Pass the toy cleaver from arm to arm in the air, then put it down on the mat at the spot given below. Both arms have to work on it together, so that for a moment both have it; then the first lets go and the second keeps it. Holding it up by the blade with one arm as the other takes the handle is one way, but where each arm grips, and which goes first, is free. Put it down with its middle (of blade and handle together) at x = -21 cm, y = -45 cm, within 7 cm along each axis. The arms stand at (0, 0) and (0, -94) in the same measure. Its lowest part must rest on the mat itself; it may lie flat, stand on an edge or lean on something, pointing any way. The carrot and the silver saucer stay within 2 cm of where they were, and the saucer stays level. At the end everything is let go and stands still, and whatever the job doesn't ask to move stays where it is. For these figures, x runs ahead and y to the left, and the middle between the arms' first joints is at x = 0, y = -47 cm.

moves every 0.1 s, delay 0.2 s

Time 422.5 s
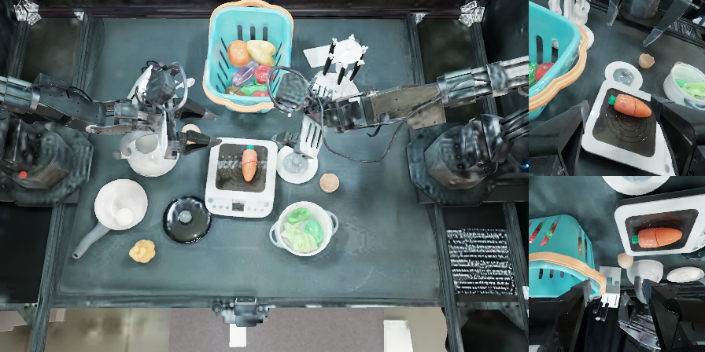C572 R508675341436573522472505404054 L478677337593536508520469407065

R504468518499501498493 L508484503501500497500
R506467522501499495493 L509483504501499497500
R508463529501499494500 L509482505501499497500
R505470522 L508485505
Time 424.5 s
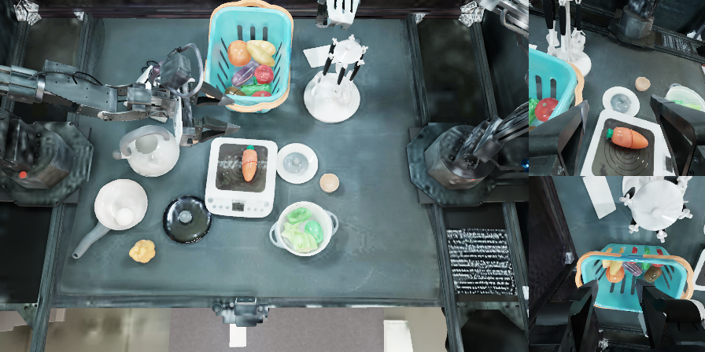C572 R530655388477596517494516401041 L488666340594532508517473405065

R514500523499496496500 L509488506
R516505525498494495500 L511488507502499498500
R521508530497494494500 L512487508502499498500
R516503523498496497500 L510488508502499498500
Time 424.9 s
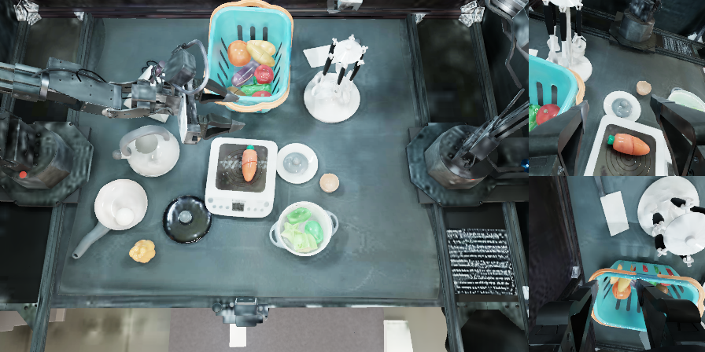C572 R536658397486598513502513401041 L490664340594532508517474405065

R515508519498496498500 L509489508502499498500
R515515518497494497500 L510488507502499497500
R519520520496493496500 L512487509502499497500
R515515515497496497500 L510489508502499498500
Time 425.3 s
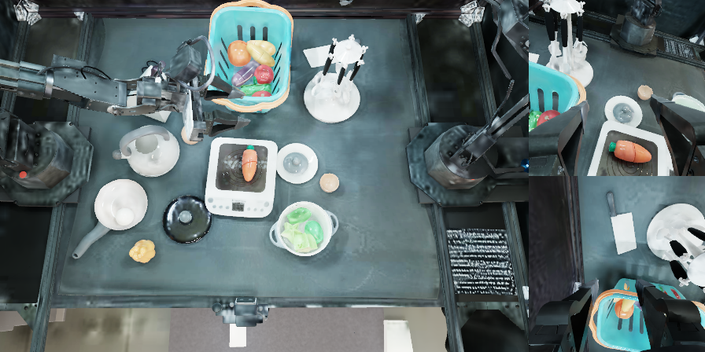C572 R541662404491599509508510401041 L492663341594532509517475405065

R513519511497496499500 L510489508502499498500
R512525509497494499500 L511488508502499498500
R515532510497494498500 L512487509502499497500
R512523508498497499500 L509488508502499498500
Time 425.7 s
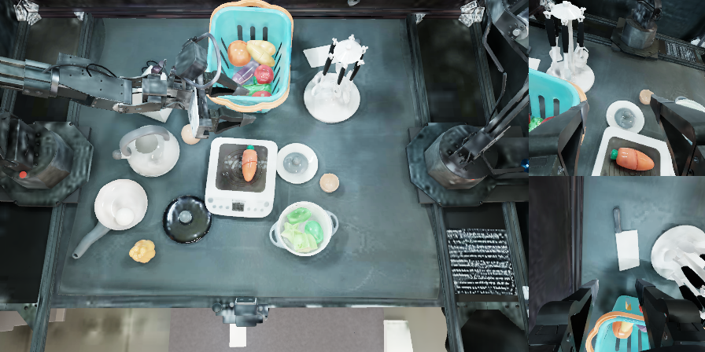C572 R547671409495600504515505401041 L495662342595531509518476405065

R509525505498497500500 L509489508502499498500
R508529504498497500500 L511488509502499497500
R509535505498497500500 L512488509502499497500
R507524504 L509488508502499497500
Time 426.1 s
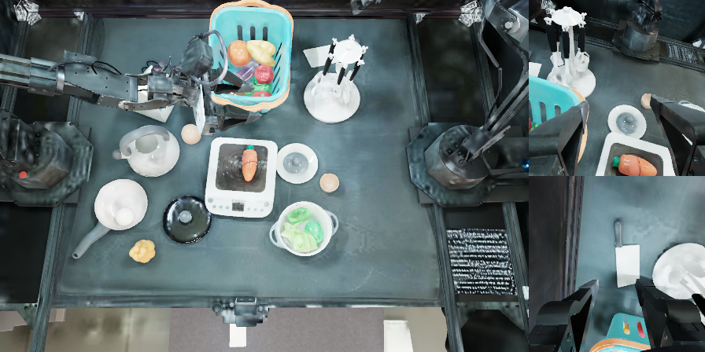C572 R552683411498600500520501402041 L498661344595531510518477404065

R504525503499498501500 L509488508502499498500
R503529502 L510488508502499498500
R503531502 L511488509502499497500
R503526501500499501500 L510488509502499497500
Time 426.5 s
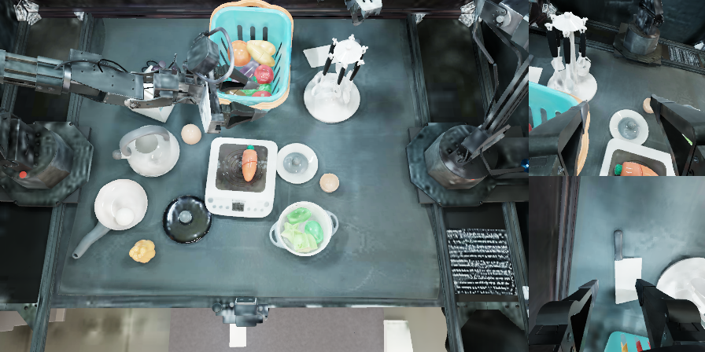C572 R553693412499600499523499403041 L500660345595530511518478404065

R501514501 L507489508502499497500
R500511501 L506488507502499497500
R500511501 L506489507502499498500
R500511501 L506488507502499498500
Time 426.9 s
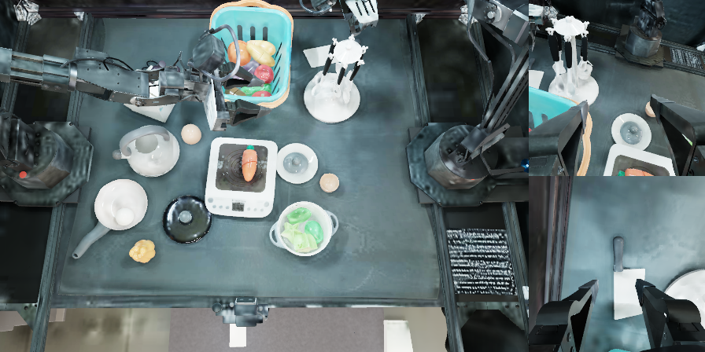C572 R554701412499600499523499403041 L502660346595530511518479404065

R501509501 L505488507501499497500
R500507501 L505489507501499497500
R500506501 L505489506501499497500
R500506501 L505490507
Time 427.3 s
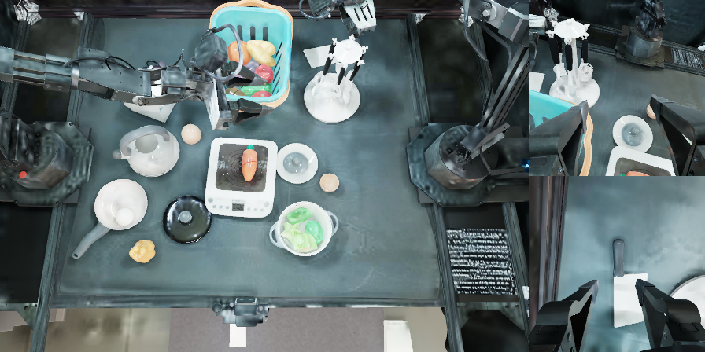C572 R554705412499600499523499403041 L503660346595530511518479404065

R500506501 L505488506
R500504502 L505488506501499497500
R499500502 L503489506
R499498501 L503489506
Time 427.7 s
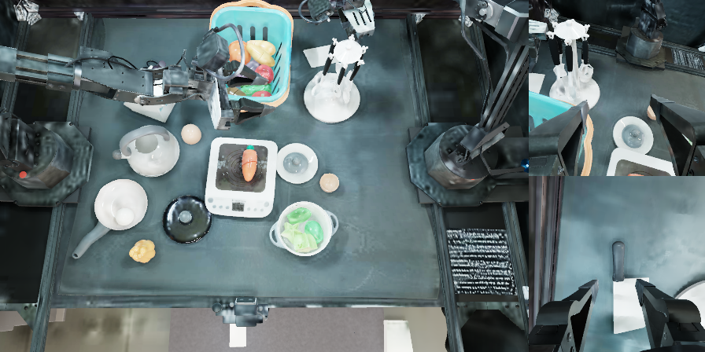C572 R554708412499600499524499403041 L504660346595529512518479404065

R500498500 L503489505
R500497501 L503488506
R500497501 L502491504
R499496502 L501494502
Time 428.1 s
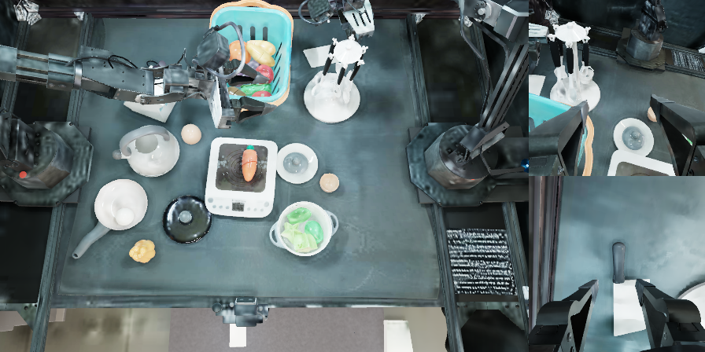C572 R555708412499600498524499403041 L504658347595528512519479404065

R499497500 L500496501
R500497500 L500497500
R499496502 L500497500
R499497501
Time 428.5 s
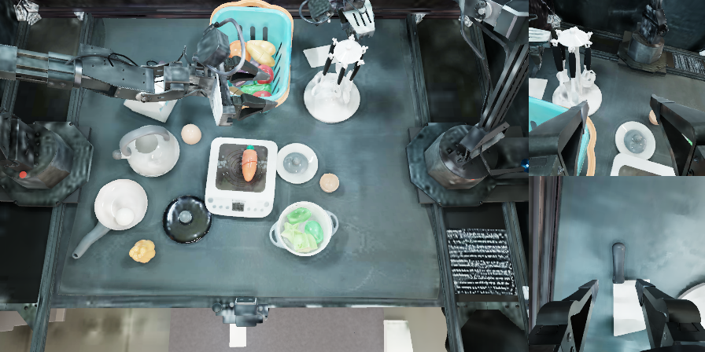C572 R555708412498600498523499403041 L504658348595527512518480404065

R499497500 L500498500
R499497500 L500498501
R500499500
hold
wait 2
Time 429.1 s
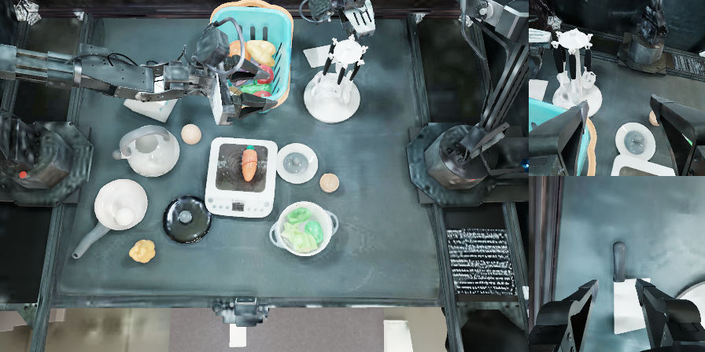C572 R554708412498600499523499403041 L504657348595527513518480404065

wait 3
R501508499
R502516497499501500500
R502520497
R502522497
R502518498
R502514498
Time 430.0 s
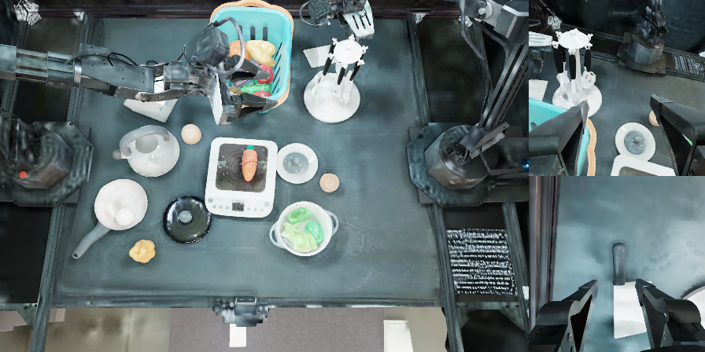C572 R554711412497600499523500403041 L504657348595527513518480404065

R502511498
R502511498
R502509498
R502510497
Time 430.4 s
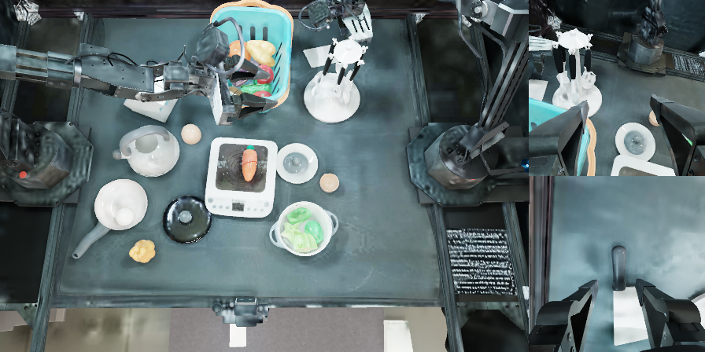C572 R554713412497600500523500403041 L504657348595527512518480404065

R502509498
R502510498
R502508498499500499460
R502508498499500499460
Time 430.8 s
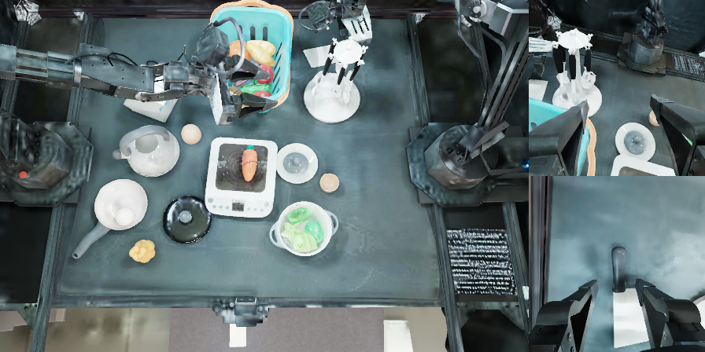C572 R554714412497600500523500403041 L504657348595527512518480404065

R503507497498501499475
R502507498498500499488
R502507497498500499488
R502505498499500499488
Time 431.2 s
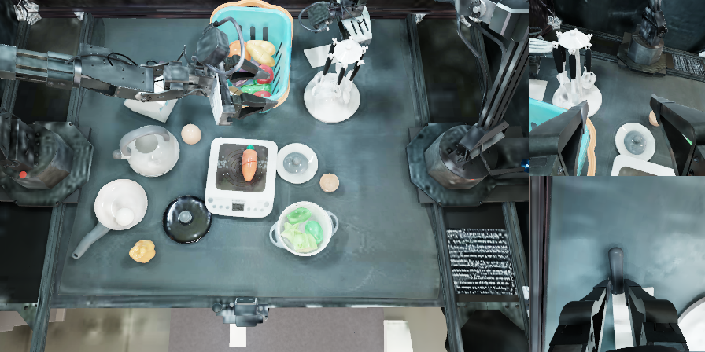C572 R554714412497600500523501403014 L504657348595527513518480404065

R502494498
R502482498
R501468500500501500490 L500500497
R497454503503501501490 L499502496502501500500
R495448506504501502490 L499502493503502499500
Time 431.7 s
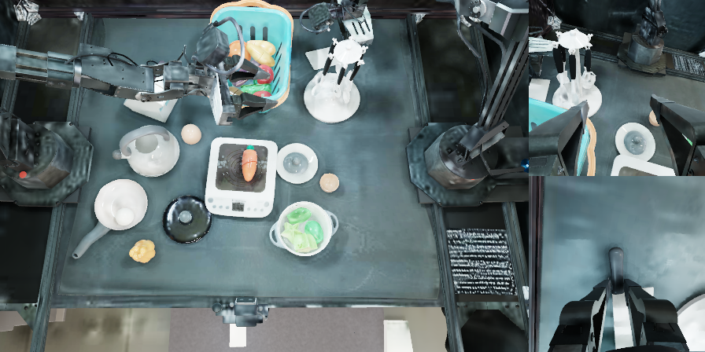C572 R556712410499600496523496403014 L504657348595527513519479404065

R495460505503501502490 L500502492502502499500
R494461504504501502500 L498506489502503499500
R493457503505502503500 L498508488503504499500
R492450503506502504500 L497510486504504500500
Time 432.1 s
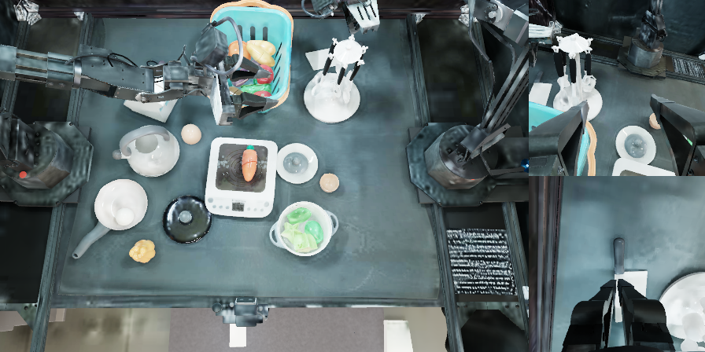C572 R555700411499600497522498402000 L505656347596524513518481403065

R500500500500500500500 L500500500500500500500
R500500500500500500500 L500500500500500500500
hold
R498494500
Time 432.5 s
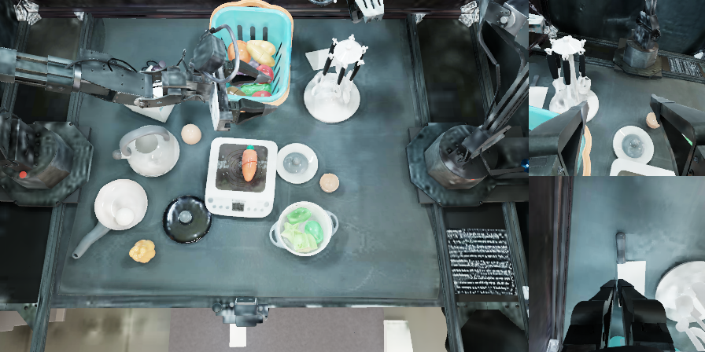C572 R555694411498600499520499402000 L504656345597523511516482403065

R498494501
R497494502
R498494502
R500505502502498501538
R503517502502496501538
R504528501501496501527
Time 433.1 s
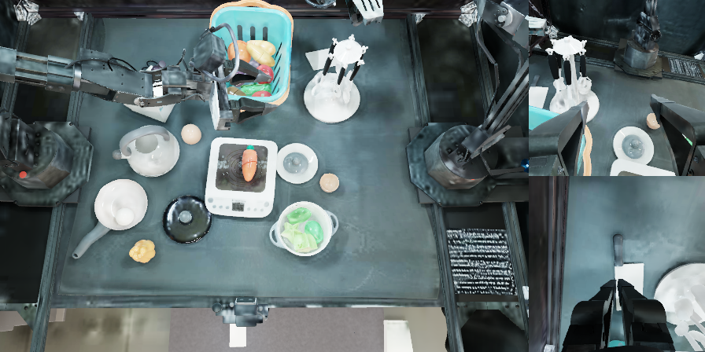C572 R555695411498600499521500402021 L504656345597522511515482403065

R505534499500499500508
R504528499
R502525499
R502523499
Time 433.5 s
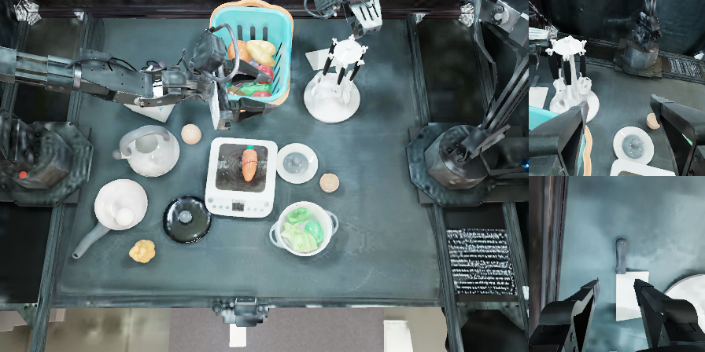C572 R556704411497600501523501403038 L504656345597522511515483403065

R502522499
R502516499
R502514498
R502514498
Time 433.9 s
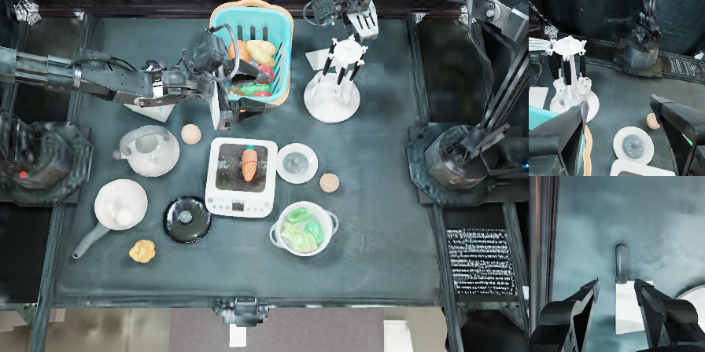C572 R556709411497600501523501403038 L504656345597522511515483403065

R502513499
R501512498
R501510498
R502509498
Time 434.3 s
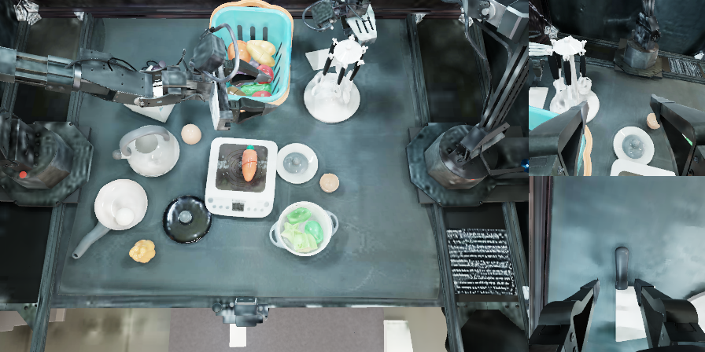C572 R556712411497600501523501403038 L504656345597522511515483403065

R501508498
R502508498
R502508498
R501506498
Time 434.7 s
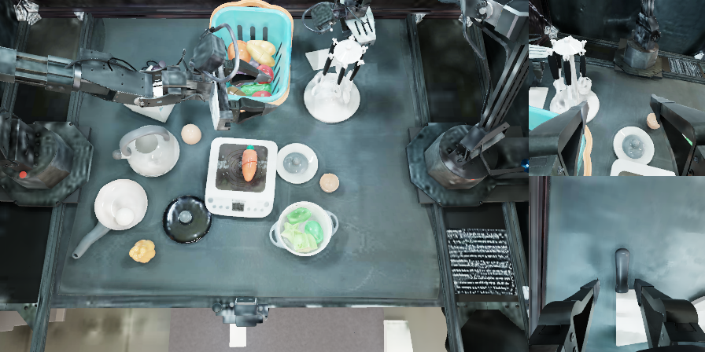C572 R556713411497600501523501403038 L504656345597522511515483403065

R501506498
R501506498
R502506498
R502505498499500500462
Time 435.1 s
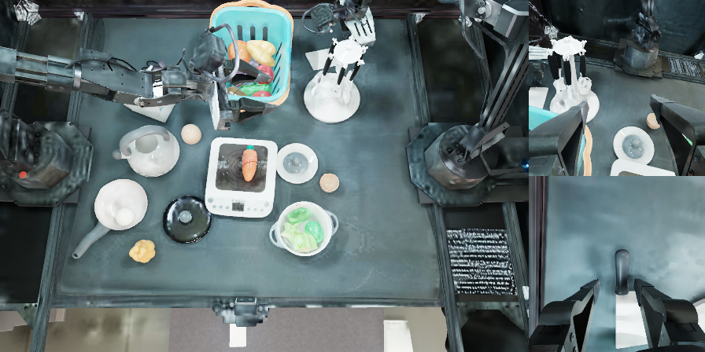C572 R556714411497600501523501403038 L504656345597522511515483403065

R502504498499500500462
R502504498499500499477
R501504499499500499487
R502504499499500499487
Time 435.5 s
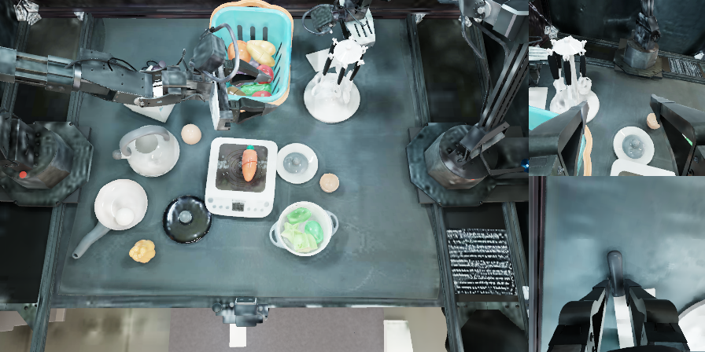C572 R556715411497600501523501403015 L504656345597522511515483403065

R502504498499500499487
R501504499
R501503499
R501503499
R501503499
R501503499
R501503499
R501503499
R501503499
R501503498
R501503498
R501503498
R501503498
R501503499
R501500499
R501497500
R500495501
R499493501
R498490503
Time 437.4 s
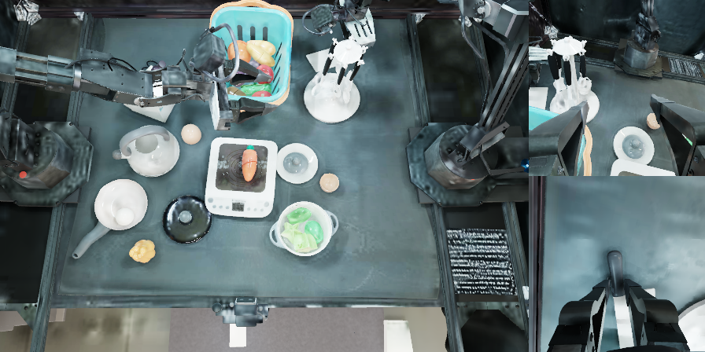C572 R557715410498600499524500403015 L504656345597522511515483403065

R497487504
R497483504
R497480504
R496481505
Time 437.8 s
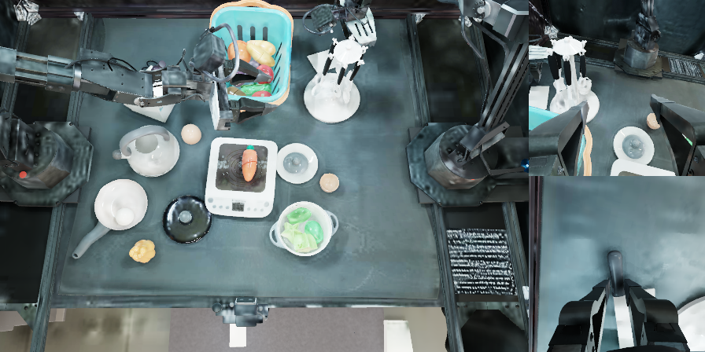C572 R557713410499600497524498403015 L504656345597522511515483403065

R496485506503500502490
R496488505503500502490
R496489505502500502490
R496489505502500502490
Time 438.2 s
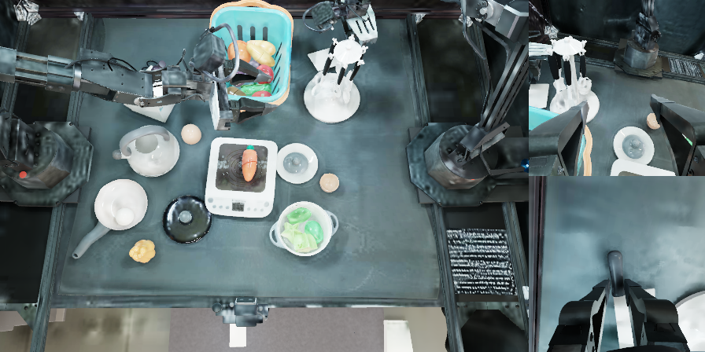C572 R557711410499600497524498403014 L504656345597522511515483403065

R496489505503500502490
R497492504
R499495502
R499498502
hold
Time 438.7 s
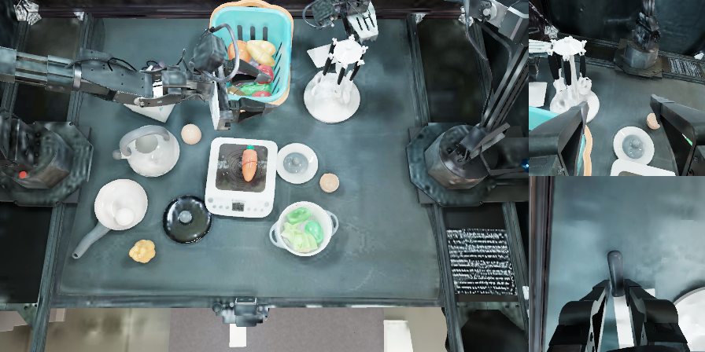C572 R556709411498600499524500403014 L504656345597522511515483403065

hold
hold
hold
hold
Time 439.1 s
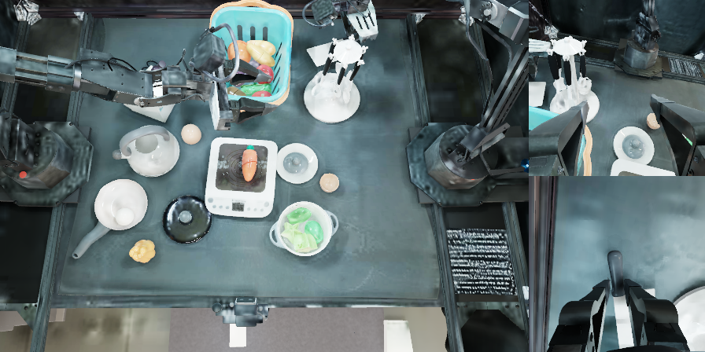C572 R556709411497600500524500403014 L504656345597522511515483403065

hold
R501491499 L500501497501501500500
R500480499 L500502495502502499500
R500467500500501500490 L499502491502502498500
R498461499501501501490 L499505489503503498500
R499466500 L499504489502503498500
R498466499502502501490 L499505489503503499500
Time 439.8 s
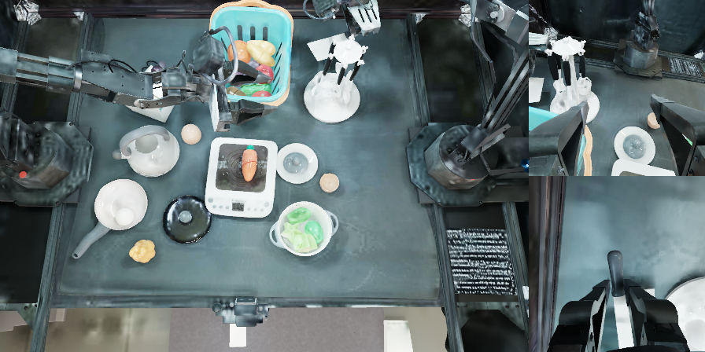C572 R556700411497600500523501403014 L504657344597521510514485402065

R495463498502503502490 L499505488503503499500
R494458499503503502490 L499505487503503498500
R495471499502502501490 L499504490502503499500
R493473496503503502490 L499504490502502498500
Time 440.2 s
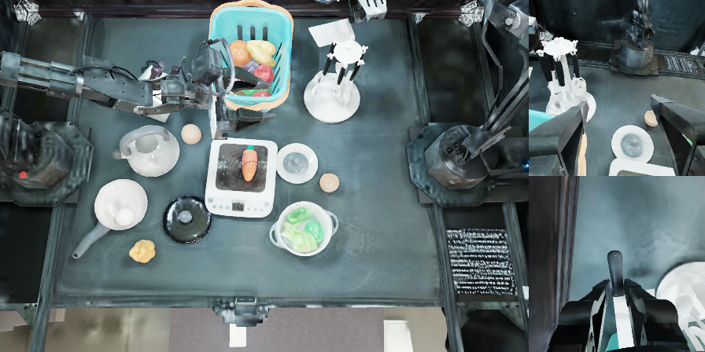C572 R555687412495600503520504402014 L504658341598519508510488401065

R489468495505503504490 L499504490502502498500
R487460495506504505490 L499505487502503498500
R489473495504502503490 L499504490501503499500
R487474493505504505490 L499504491502503499500
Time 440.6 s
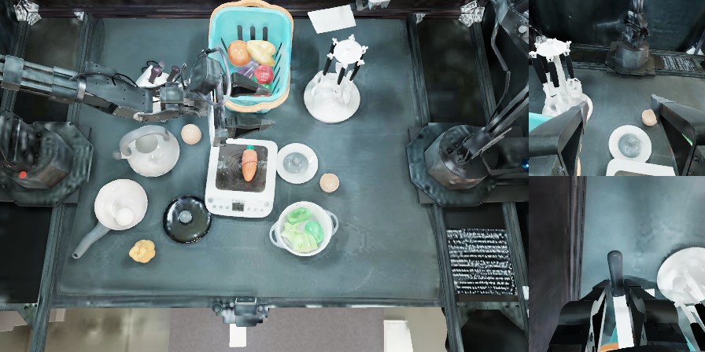C572 R552674411491599509514511402014 L504660338598516506508490401065

R484471490506506507490 L499505490503503498500
R481466489508505509490 L499505487503503498500
R477467485509505511490 L499506485503504498500
R475468482509506513490 L498505484503504498500
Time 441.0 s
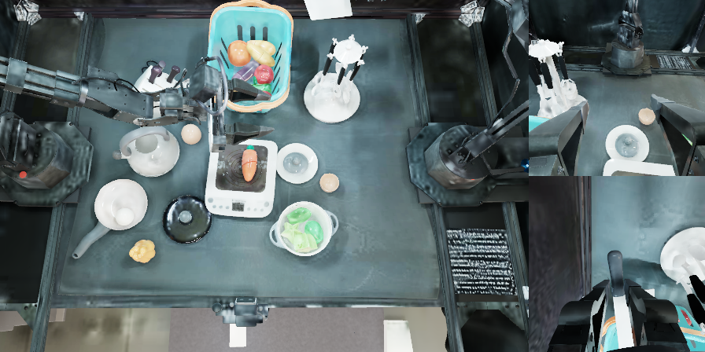C572 R548664408483597518505519402014 L504661335599514504505494400065

R480479482506505510490 L498505488503503498500
R480485478505504511490 L499505487503503498500
R479487474505504513490 L498506488503503498500
R481490477504503511490 L499504490502502498500
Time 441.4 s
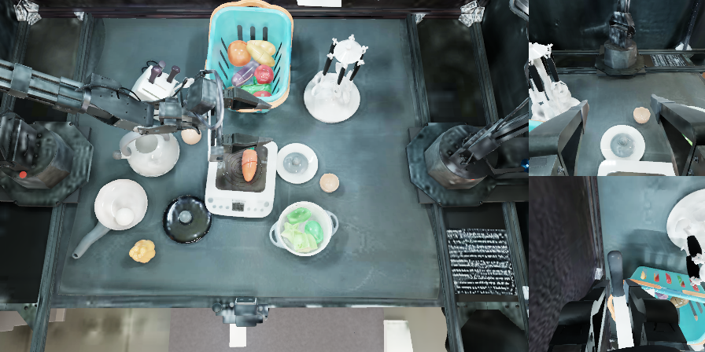C572 R542655403472592528496528404014 L503662332599512501501497400065

R480492473503502512490 L499503491501502498500
R479495470503502514490 L498505492501502499500
R481496472502501513490 L498503492
R481497469501500513490 L499501494
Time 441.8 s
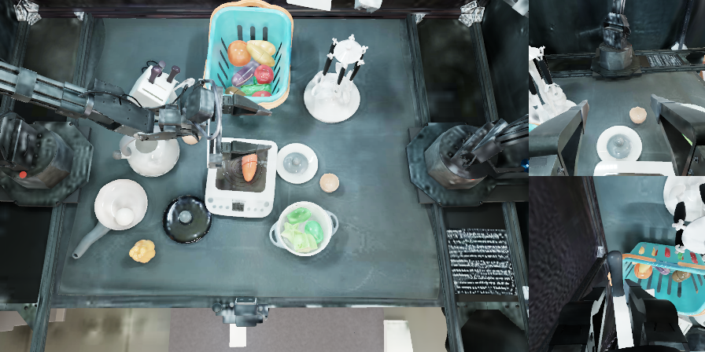C572 R535649394458584535486532406014 L503664329599510499499499400065

R482500467500500514490 L499501495
R483501470500500513490 L499501498
R483502467500498513490 L499501498
R483504464499498514490 L499501498
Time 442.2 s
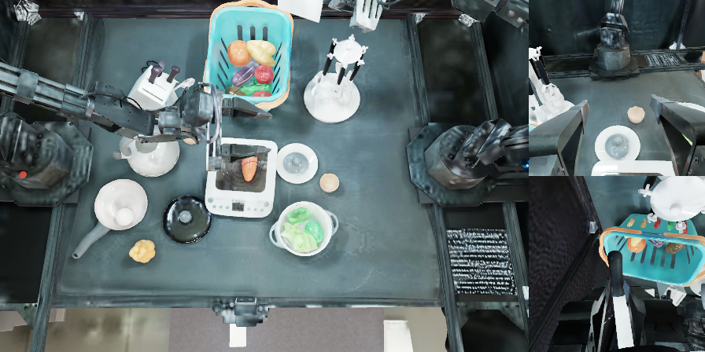C572 R530646383444574537480531407014 L503664328599510498498500400065

R485505469499498512490 L499501498
R485507467498496513490
R485509465497496515490
R487510471497496511490
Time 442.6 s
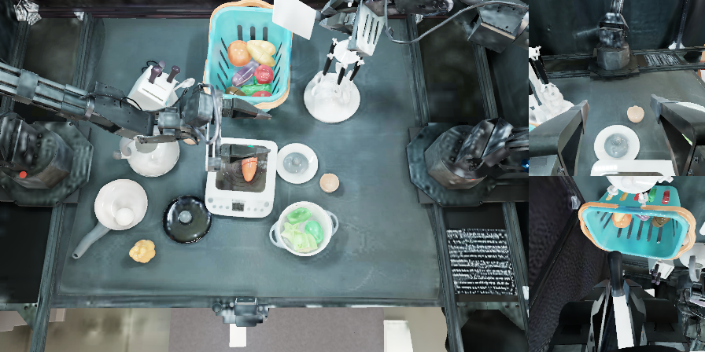C572 R525644370429561534477525406014 L503664328599510498498500400065

R487510468497495512490
R488513465496495515490
R489512472497495511490
R490514472496495512490
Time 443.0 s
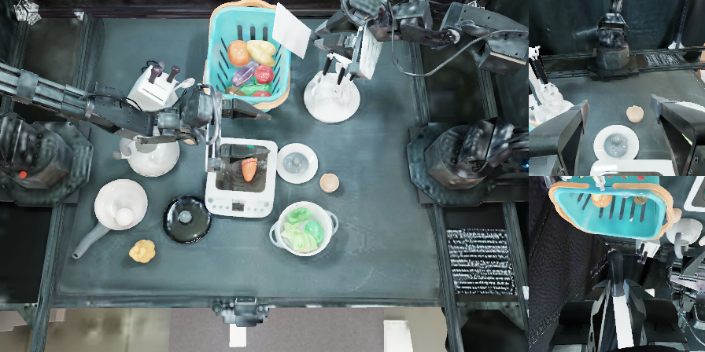C572 R522645360418549529477519404014 L503664328599510498498500400065

R490518470495494514490
R489520465495493517490
R490522464494492518490
R491524465494492518490
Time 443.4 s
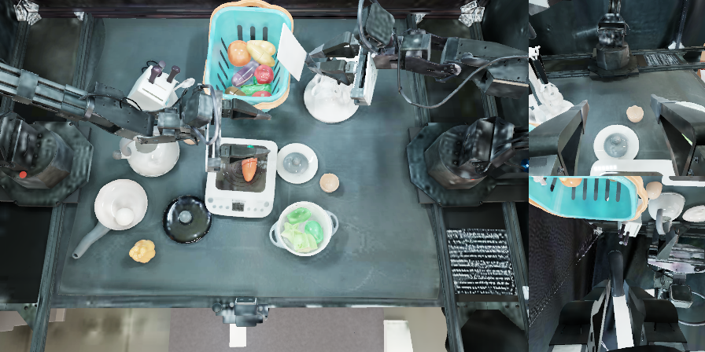C572 R519647350408533521481510402014 L503664328599510498498500400065

R492524466495491518490
R492525467498489515490
R493525470498490513490
R494522476498493510490
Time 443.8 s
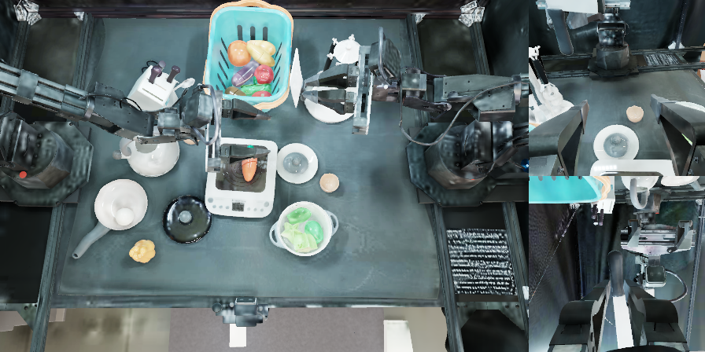C572 R516651338401508510490498400014 L503664328599510498498500400065

R496520479497494508490
R497520483497495506490
R497519486498495505490
R498518488498496504490
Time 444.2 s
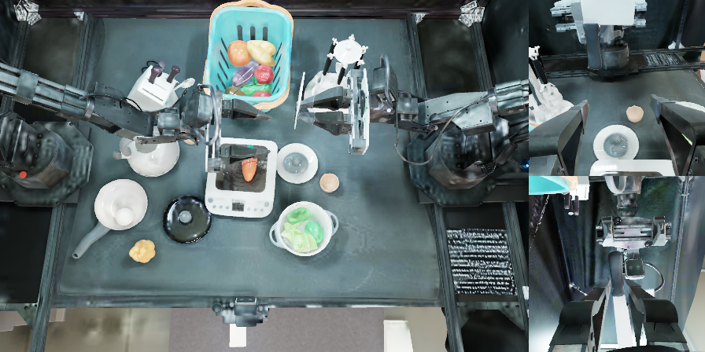C572 R515655331400495503497494400014 L503664328599510498498500400065

R499516490499497501490
R499516489499496500490
R499517490499497501490
R500517490498497502490
